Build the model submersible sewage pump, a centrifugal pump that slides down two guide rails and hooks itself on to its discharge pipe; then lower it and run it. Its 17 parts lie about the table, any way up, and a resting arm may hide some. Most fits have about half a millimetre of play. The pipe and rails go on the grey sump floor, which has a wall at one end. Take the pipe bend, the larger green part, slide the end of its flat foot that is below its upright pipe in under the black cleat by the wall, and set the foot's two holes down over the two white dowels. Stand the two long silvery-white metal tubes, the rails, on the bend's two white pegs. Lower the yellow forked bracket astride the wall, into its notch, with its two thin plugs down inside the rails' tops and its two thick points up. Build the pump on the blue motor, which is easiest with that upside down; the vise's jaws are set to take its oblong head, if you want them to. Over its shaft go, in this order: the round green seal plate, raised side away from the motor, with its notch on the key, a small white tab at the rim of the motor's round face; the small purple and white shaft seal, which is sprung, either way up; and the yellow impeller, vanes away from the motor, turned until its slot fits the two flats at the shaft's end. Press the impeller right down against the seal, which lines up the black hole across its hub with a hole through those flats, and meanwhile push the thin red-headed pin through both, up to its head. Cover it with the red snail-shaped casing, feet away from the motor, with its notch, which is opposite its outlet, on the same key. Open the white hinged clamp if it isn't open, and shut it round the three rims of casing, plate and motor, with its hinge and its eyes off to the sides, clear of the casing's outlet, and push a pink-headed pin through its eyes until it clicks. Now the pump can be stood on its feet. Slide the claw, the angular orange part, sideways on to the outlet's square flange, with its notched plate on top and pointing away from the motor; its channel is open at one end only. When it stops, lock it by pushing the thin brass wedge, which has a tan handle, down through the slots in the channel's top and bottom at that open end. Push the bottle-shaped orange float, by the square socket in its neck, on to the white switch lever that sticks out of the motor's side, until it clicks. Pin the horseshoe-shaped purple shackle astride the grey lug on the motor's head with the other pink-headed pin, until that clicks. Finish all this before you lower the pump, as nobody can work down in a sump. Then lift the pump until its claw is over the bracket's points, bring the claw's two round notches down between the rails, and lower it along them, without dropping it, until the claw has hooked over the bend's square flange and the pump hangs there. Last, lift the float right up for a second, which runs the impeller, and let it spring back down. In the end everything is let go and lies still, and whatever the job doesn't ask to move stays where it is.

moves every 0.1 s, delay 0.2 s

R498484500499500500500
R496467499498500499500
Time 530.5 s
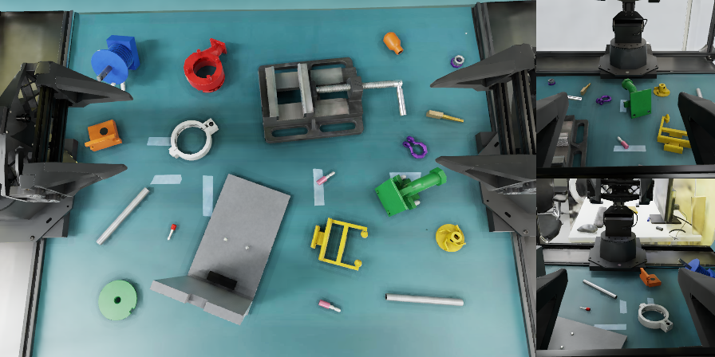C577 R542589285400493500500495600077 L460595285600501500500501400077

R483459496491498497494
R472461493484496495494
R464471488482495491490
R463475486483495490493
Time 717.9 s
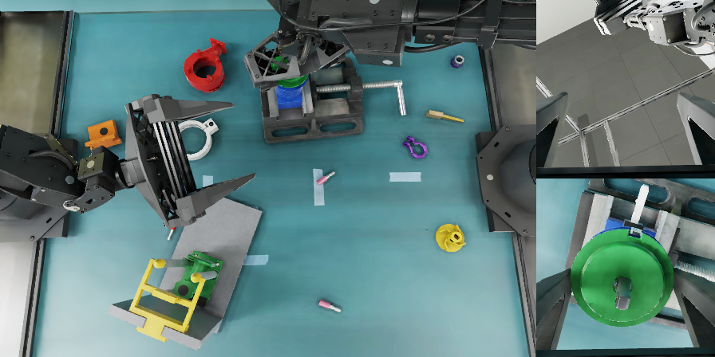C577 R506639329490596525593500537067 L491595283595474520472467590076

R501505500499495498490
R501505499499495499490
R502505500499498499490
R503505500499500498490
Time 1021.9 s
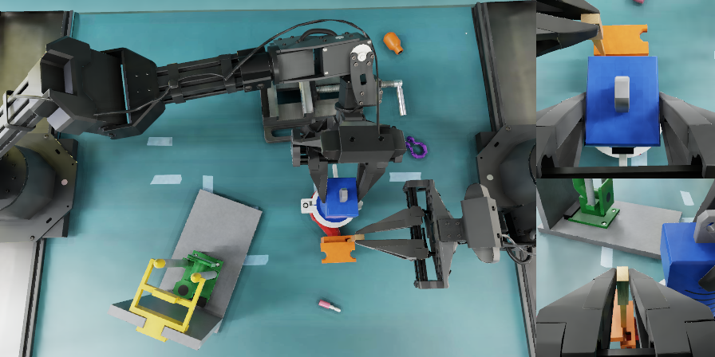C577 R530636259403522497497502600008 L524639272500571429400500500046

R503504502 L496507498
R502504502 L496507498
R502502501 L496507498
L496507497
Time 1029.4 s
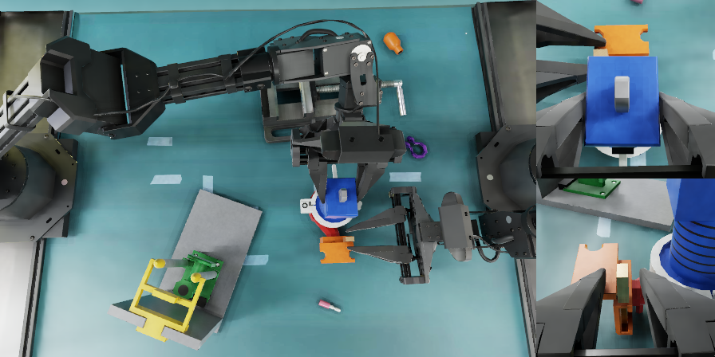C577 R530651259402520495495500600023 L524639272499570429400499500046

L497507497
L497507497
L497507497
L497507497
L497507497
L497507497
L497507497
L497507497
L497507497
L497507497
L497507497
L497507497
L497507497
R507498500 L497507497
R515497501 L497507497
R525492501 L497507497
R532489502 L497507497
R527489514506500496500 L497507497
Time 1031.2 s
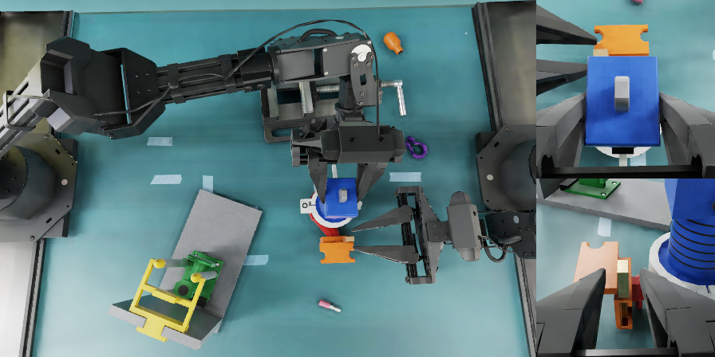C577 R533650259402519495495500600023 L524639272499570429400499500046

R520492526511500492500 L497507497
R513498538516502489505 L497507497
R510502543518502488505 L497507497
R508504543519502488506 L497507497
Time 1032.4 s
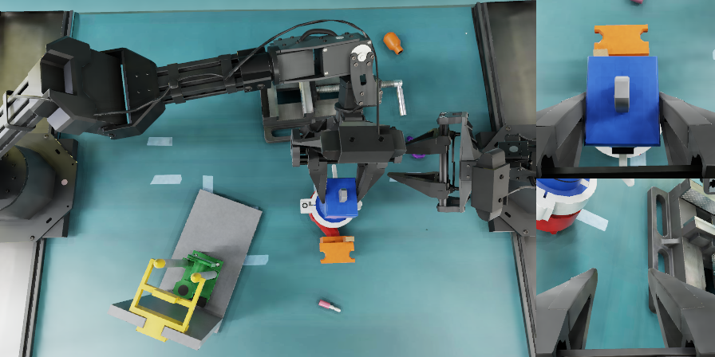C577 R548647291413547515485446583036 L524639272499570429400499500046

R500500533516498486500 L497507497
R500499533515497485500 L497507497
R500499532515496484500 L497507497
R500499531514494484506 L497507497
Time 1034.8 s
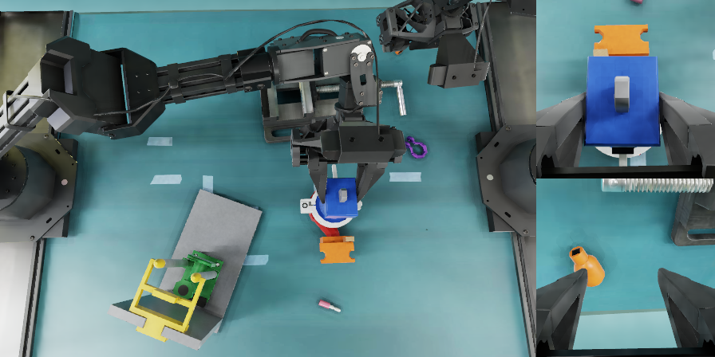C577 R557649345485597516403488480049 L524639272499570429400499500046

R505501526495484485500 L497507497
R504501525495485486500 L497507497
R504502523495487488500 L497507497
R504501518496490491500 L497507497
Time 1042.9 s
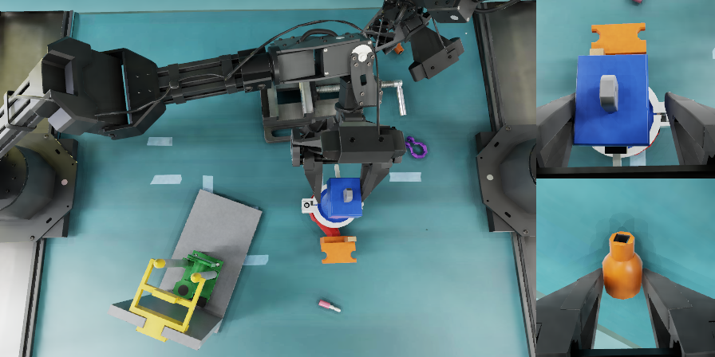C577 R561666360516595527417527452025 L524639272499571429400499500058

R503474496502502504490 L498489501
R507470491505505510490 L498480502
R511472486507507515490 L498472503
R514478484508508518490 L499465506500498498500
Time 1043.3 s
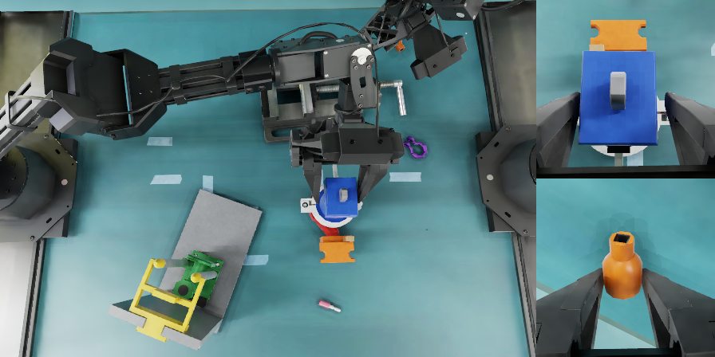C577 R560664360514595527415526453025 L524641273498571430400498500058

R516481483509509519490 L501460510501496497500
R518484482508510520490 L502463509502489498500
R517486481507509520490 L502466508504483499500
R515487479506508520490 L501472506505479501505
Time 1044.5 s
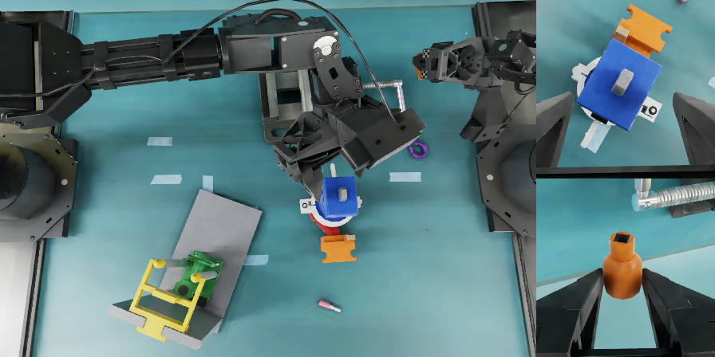C577 R565648336455575548411464473025 L522631276520582447417486446070

R483500468492498522490 L499481498506479502500
R482501468490496520490 L499481498507480501500
R481502468490495519490 L499482497506480501500
R480502468488494517490 L500483497506480501500
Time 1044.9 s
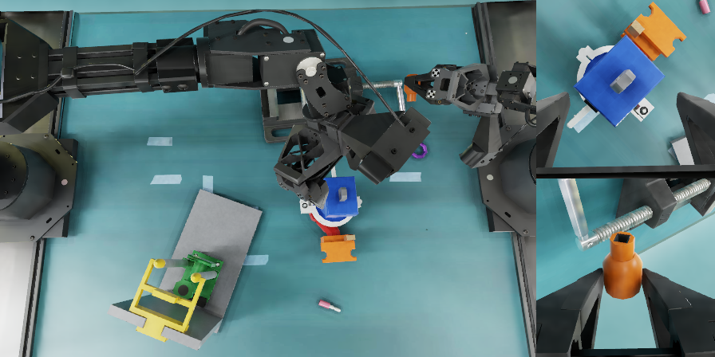C577 R560647327438564544422443474025 L522629275526587458433485427075

R480504468485495516490 L500483498506480502500
R479505470483496514490 L499482498506480502500
R478506470482496512490 L499481498507480502500
R476507474480497511490 L500480498507480501500
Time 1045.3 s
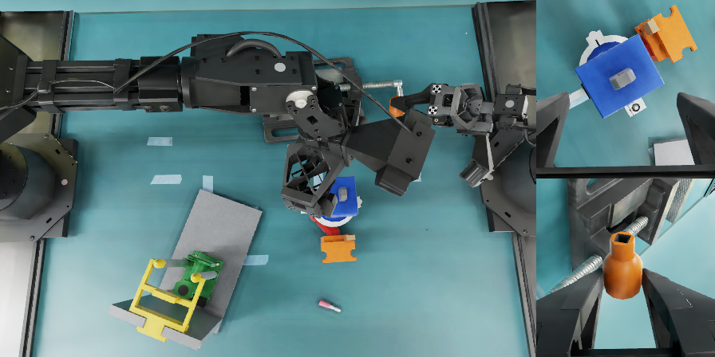C577 R551646314420552529441422480025 L521629275529592474459487410076

R473507478479498511490 L501478498507480500500
R469506486479500511490 L502477499507480500500
R466506492479501511490 L502478499506480501500
R465507499480503511490 L503489498505485500500
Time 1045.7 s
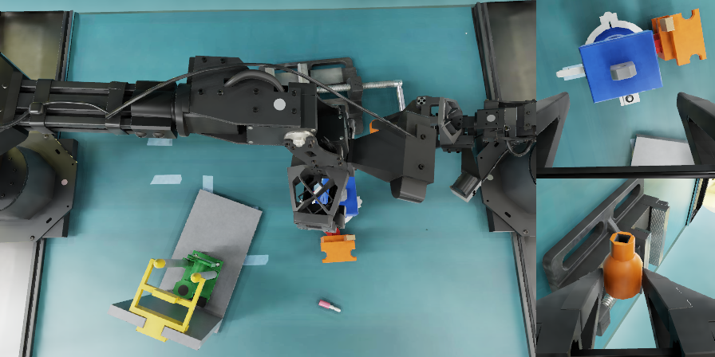C577 R543649306413547516451413495025 L520628274527596487482492402076

R467508503481504511490 L504501498503491500500
R479505503487503507490 L505503498502496499500
R482503499489502507490 L505498499
R482501497490502507490 L504495499
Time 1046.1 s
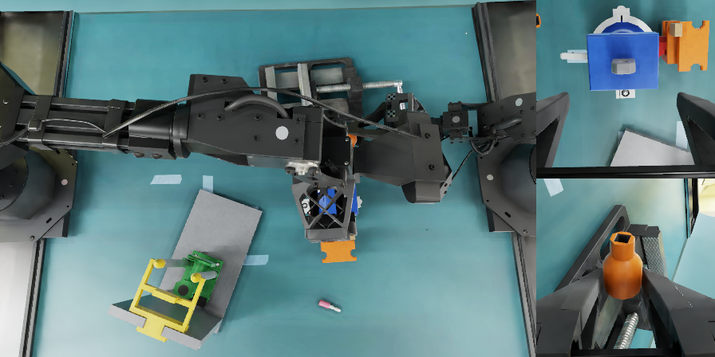C577 R531652304408539506463409520025 L520626273525597498502497400076

R482500496490502507490 L504494500
R488499497493501505490 L504494499
R495498496496501503490 L504494499
R498496494 L504494499
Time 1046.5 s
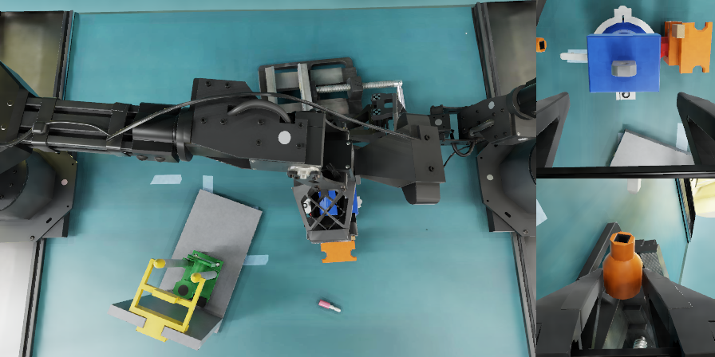C577 R525653303406534504469410529025 L520627273524597499503498400076

R499495492 L502496499
R500495492 L501498500
R501494493
R501495495
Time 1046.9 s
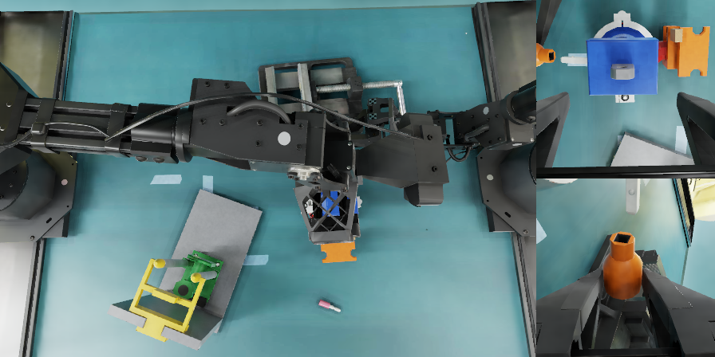C577 R523653300405532503470410531025 L521626273526597499503498400076

R502496497
R503496497
R503496499
R504497499
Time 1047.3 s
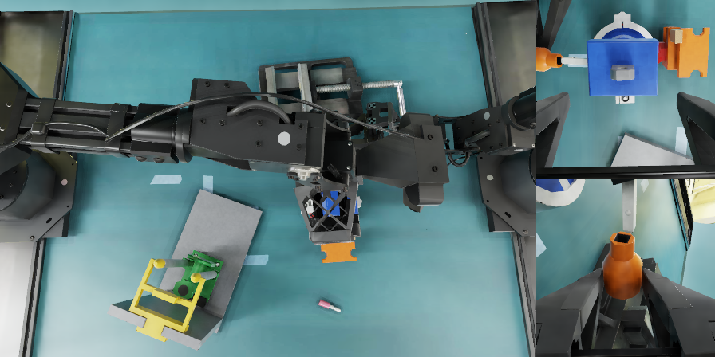C577 R522652298405532503471410532025 L521626273526596499503498400076

R504498501
R503498500
R503498500
R503498500
R503498501
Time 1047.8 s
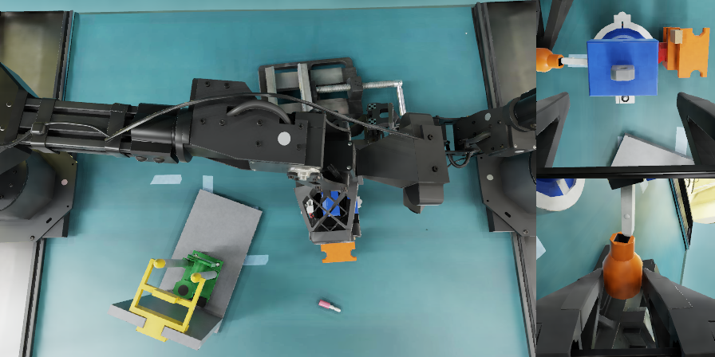C577 R522652298405532503471410532025 L521626273526596499503498400076

R502498501
hold
hold
hold
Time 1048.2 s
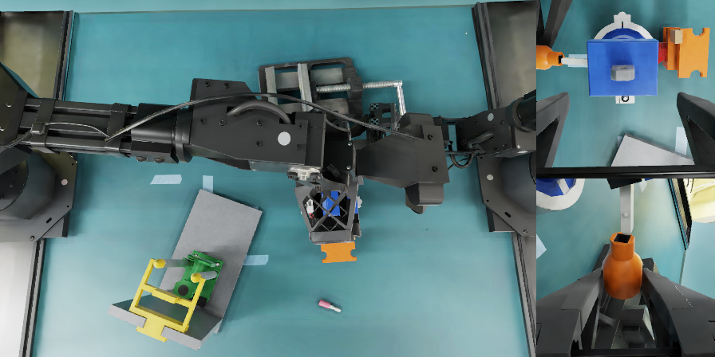C577 R523651298405532504471410532025 L521626273526596499503498400076

hold
L502504501500499500500
L504510500501497500500
L506517500
L507525500
L504525499
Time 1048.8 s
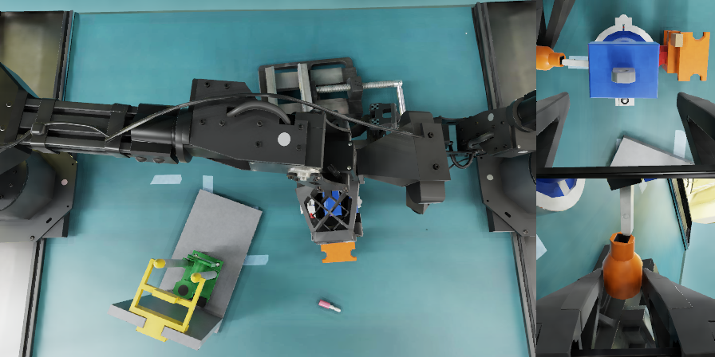C577 R523651298405531503471410532025 L522626273528596500505498400076

L503524500
L503523501
L503525501
L502523501
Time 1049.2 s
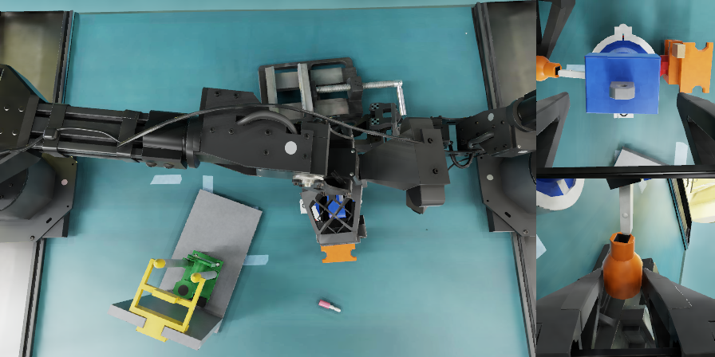C577 R523651298405531503471410532025 L523630273529596500506499400076

L500519501
L500518501
L501518501
L501520501
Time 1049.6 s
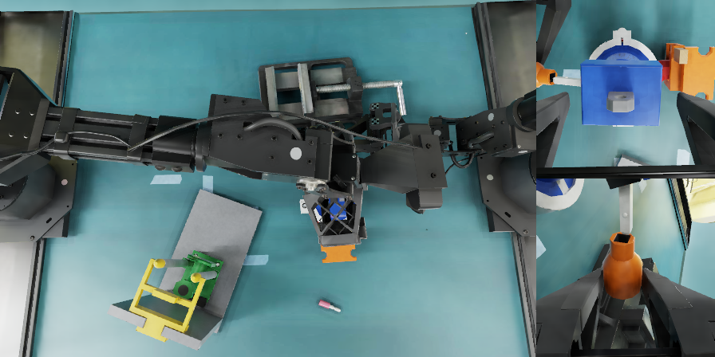C577 R523651298405531503471410532025 L524634273529596500506499400076

L501520502
L500517502
L499514502
L499512502
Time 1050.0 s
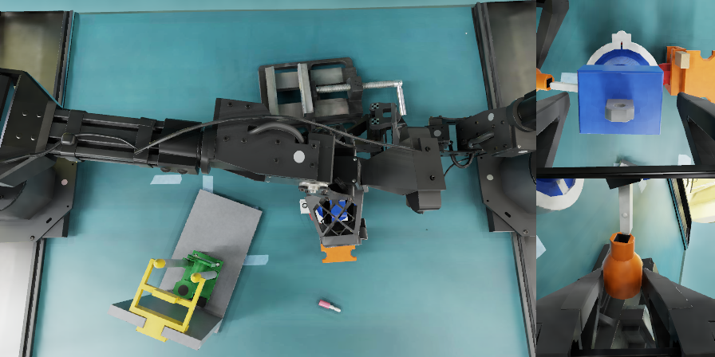C577 R523651298405531503471410532025 L525636273529596500506499400076

L499512502
L499512502
L499511502
L499509502
L499505501
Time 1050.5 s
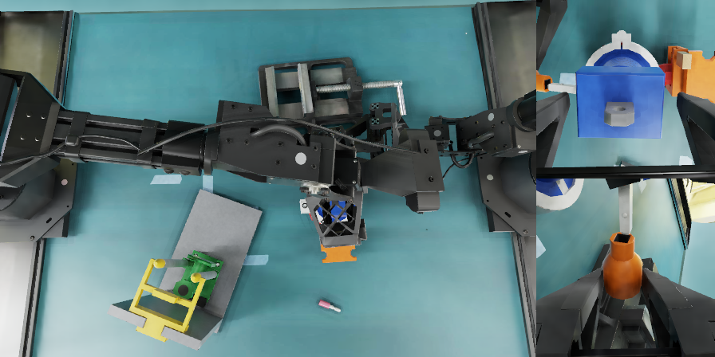C577 R523651298405531503471410532025 L525637273528596500506499400076

L500503500
hold
hold
hold
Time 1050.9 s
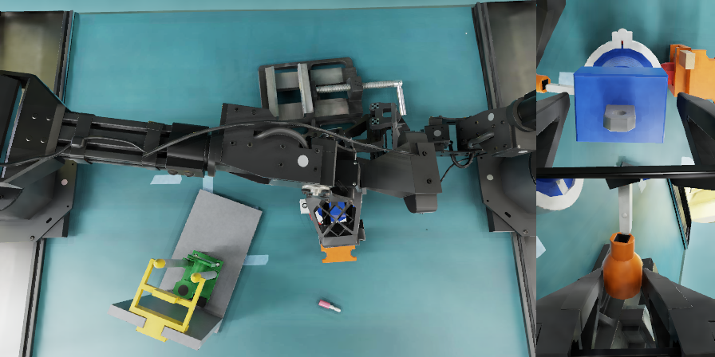C577 R523651298405531503471410532025 L525639273526596501506499400076

hold
L500499500500500499470
L500499500500500499470
L499500500500500500481
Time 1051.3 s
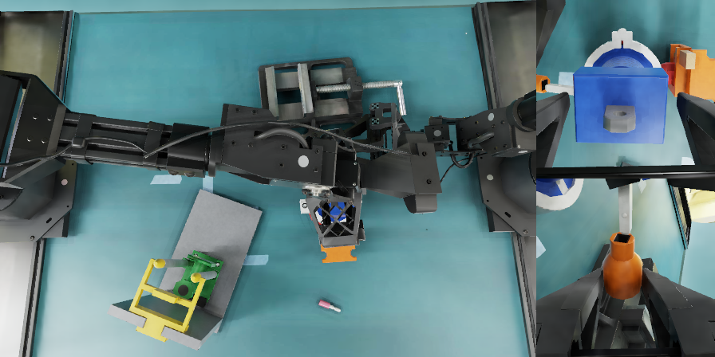C577 R523651298405531503471410532025 L525639273527596501506499400070

L499499500499500500489
L499499500499500500489
L500499500500500500489
L499501501
L498503503500499501490
L498505504500499502490
L497507505
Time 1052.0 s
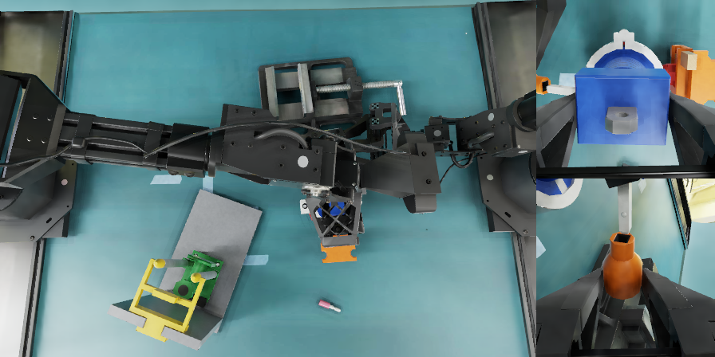C577 R523651298405531503471410532025 L525640273527596501506499400058

L497507505
L497507505
L498507505
L498507505
L498506505
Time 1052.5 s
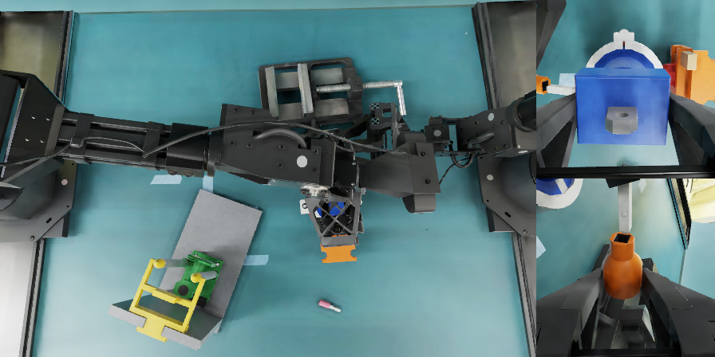C577 R523651298405531503471410532025 L525640273527596501506499400058

L498506505
L498506505
L498506506
L498506505
L498506505
L498506505
L498506505
L498506505
L498506505
R498499499501498500490 L498506505
R497498499501495501490 L498506505
R498498501501496501490 L498506505
R497498503 L498506505
R497499501 L498506505
R496499501 L498506505
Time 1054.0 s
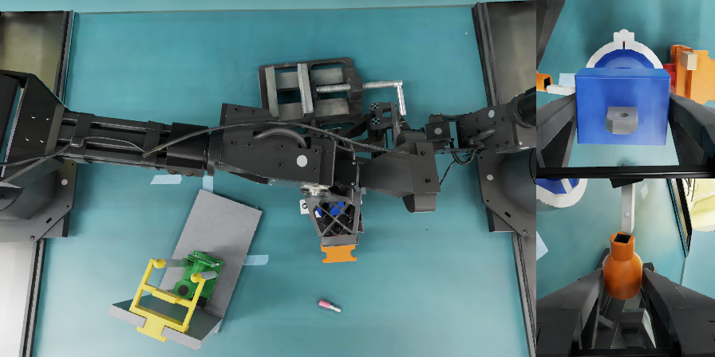C577 R523651297405531500470410530025 L525640273527596501506499400058

R497499501 L498506505
R496499501 L498506505
R498500501 L498506505
L498506505
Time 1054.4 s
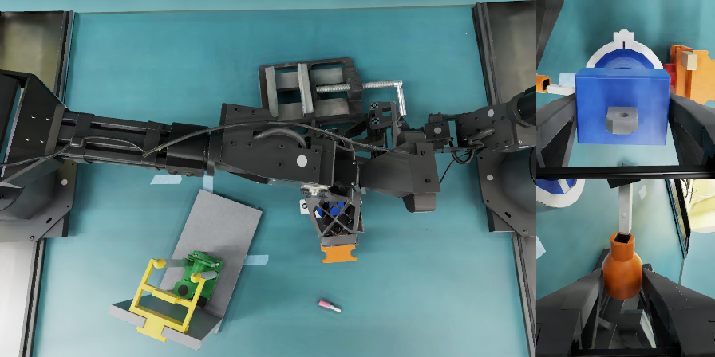C577 R523651297405531500470409530025 L525640273527596501506499400058

L498506505
L498506505
L498506505
L498506505
L498506505
R500501500 L498506505
R499500499499501500490 L498506505
L498506505
R499500498 L498506505
R499500497 L498506505
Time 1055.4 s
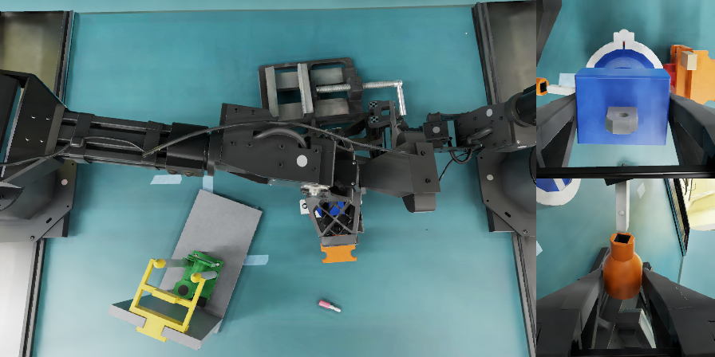C577 R523651298405531501471409531025 L525640273527596501506499400058

R499500496 L498506505
R500500497 L498506505
L498506505
L498506505
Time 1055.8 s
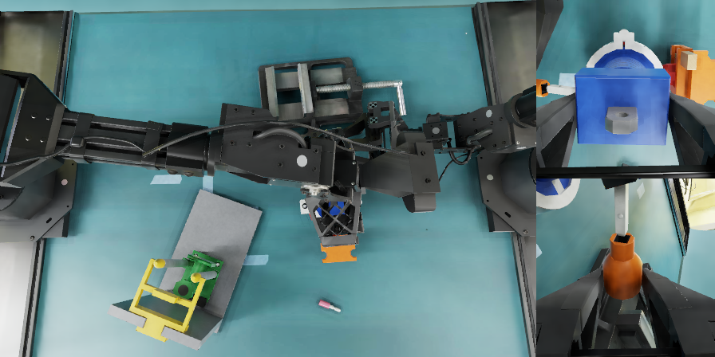C577 R522651298405530501471409531025 L525640273527596501506499400058

L498506505
L498506505
L498506505
L498506505
L498506505
L498506505
L498506505
L498506505
L498506505
R500500498 L498506505
R501500497 L498506505
R501500497 L498506505
R501499497500499500490 L498506505
R501500497 L498506505
R501499496 L498506505
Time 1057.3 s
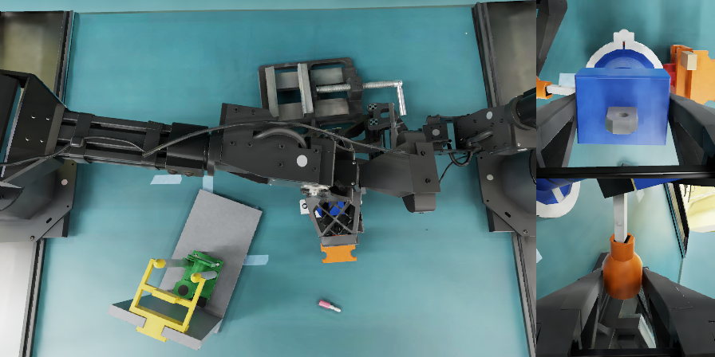C577 R522650297405530500471409531025 L525640273527596501506499400058

R502500496 L498506505
R502500496 L498506505
R502500496 L498506505
R501501496 L498506505
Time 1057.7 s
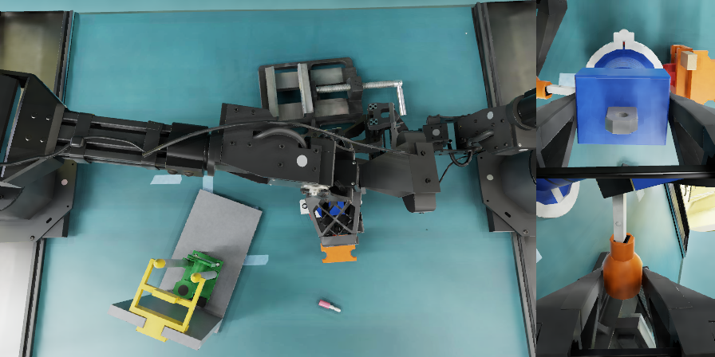C577 R522650297405530500471409531025 L525640273527596501506499400058

R501501496 L498506505
R501500497 L498506505
R501500498 L498506505
L498506505
L498506505
L498506505
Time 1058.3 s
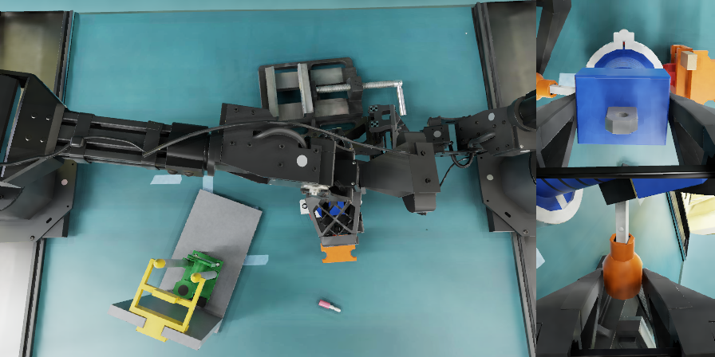C577 R522650296405530500471409531025 L525640273527596501506499400058

L498506505
L498506505
L498506505
R500501499 L498506505
R501500498 L498506505
R501499496 L498506505
R501498495 L498506505
R500499496 L498506505
L498506505
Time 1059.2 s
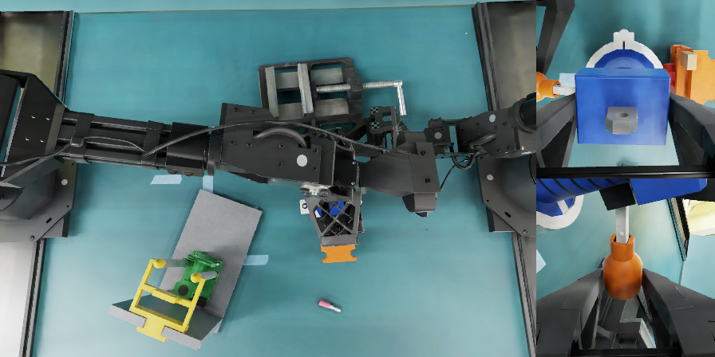C577 R523650295405530499471410531025 L525640273527596501506499400058

L498506505
L498506505
L498506505
L498506505
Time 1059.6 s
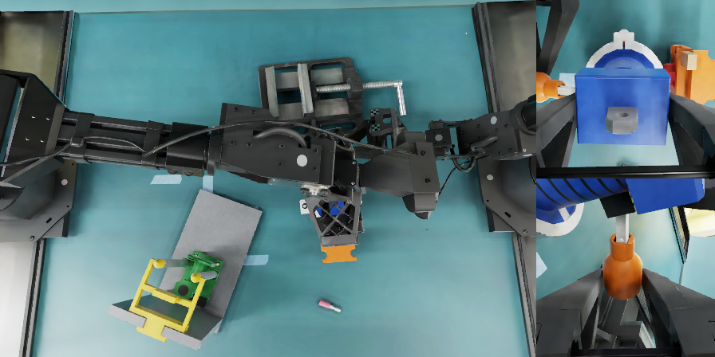C577 R523649294405530499471410531025 L525640273527596501506499400058

L498506505
L498506505
L498506505
L498506505
L498506505
L498506505
L498506505
R500499499 L498506505
R500497498 L498506505
R499497496 L498506505
R499497495500499501490 L498506505
R498496493 L498506505
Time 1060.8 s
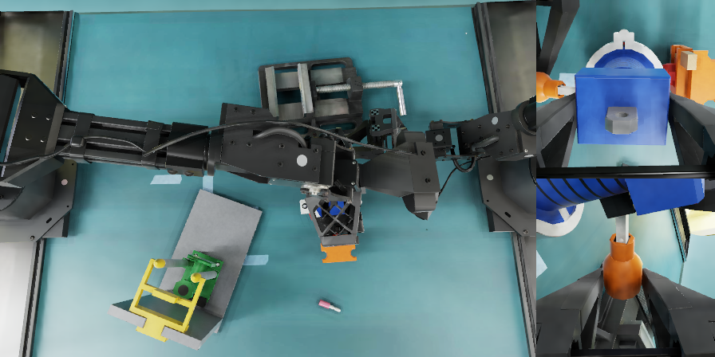C577 R523649294405531500471410531025 L525640273527596501506499400058

R497498492 L498506505
R498498491 L498506505
R499499491500497501490 L498506505
R500499493 L499506505
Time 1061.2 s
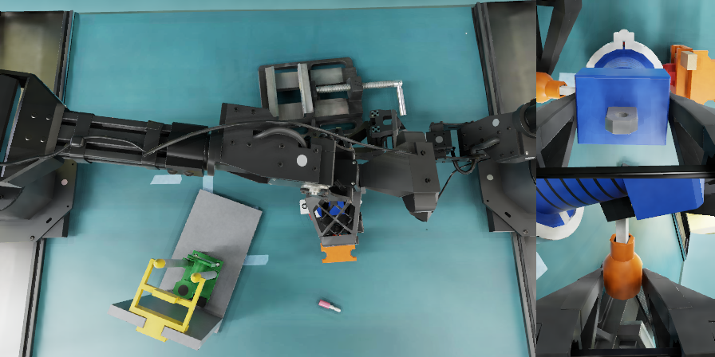C577 R522649293405531500471410531025 L525640273527596501506499400058

R501499494 L499506505
R502499495 L499506505
R502498495 L499506505
R501497496 L499506505
R499496497 L499506505
R499497497 L499506505
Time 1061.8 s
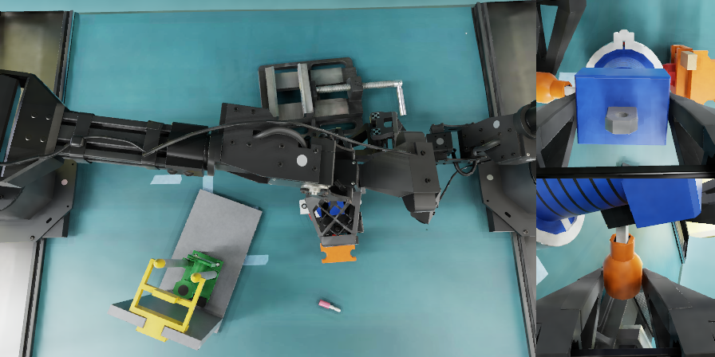C577 R523649292405530500471409531025 L525640273527596500506499400058

R500497497 L498506505
R500499496 L498506505
R499499496 L498506505
R499499496 L498506504
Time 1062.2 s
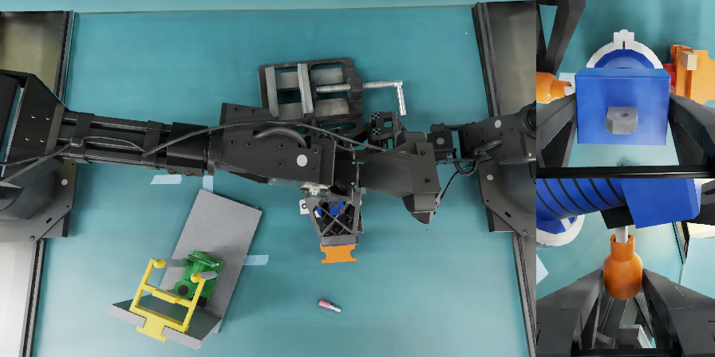C577 R523649292405531500470410531025 L525640273527596500505499400058

R499499496 L498506504
R499499496 L498506504
R499499496 L498506504
R500500497 L498506504
L498506504
L498506504
L498506504
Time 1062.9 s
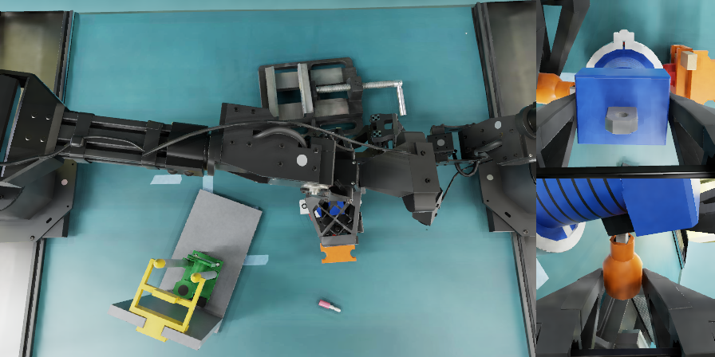C577 R523648291405530498471409530025 L525640273527596500506499400058

L498506504
L498506504
L498506504
L498506504
L498506504
R500500502 L498506504
R500499504 L498506504
R501500506500502500490 L498506504
R501500507 L498506504
R502501507 L498506504
